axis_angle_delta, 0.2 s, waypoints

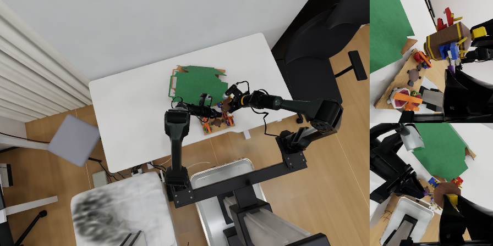R 282 -81 220, 30 19 -94, 49 -87 -2, 19. L 252 -8 165, -32 -85 -42, -45 -26 85, 13. Camera 42 257 1255, 20 -6 -98, -29 -96 0

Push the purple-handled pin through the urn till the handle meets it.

right position: 0.0 0.0 0.0; rotation: -0.84 -0.01 0.54 0.6; gripper: 0.0
left position: 0.7 -1.0 0.2; rotation: 0.17 0.23 -0.96 0.8; gripper: 0.0
